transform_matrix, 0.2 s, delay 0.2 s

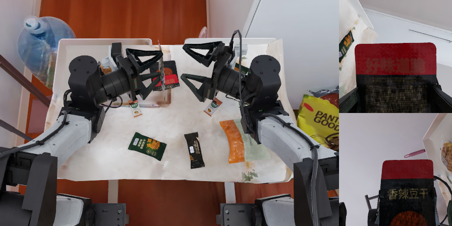R 346 -35 200, 49 87 -10, -27 3 -96, 97. L 349 38 182, 49 -86 -15, 28 0 96, 70. Camera 1 1 864, 32 1 -95, 0 -100 -1
right matrix: 0.832 -0.267 0.486 0.346 -0.496 0.034 0.868 -0.035 -0.248 -0.963 -0.103 0.200; gripper: 0.097
left matrix: 0.823 0.284 0.492 0.349 0.513 0.001 -0.858 0.038 -0.244 0.959 -0.145 0.182; gripper: 0.070

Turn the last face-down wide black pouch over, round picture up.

right matrix: 0.833 -0.277 0.479 0.344 -0.491 0.029 0.871 -0.033 -0.255 -0.960 -0.112 0.196; gripper: 0.098
left matrix: 0.838 0.275 0.471 0.345 0.489 0.002 -0.872 0.031 -0.241 0.961 -0.134 0.188; gripper: 0.064
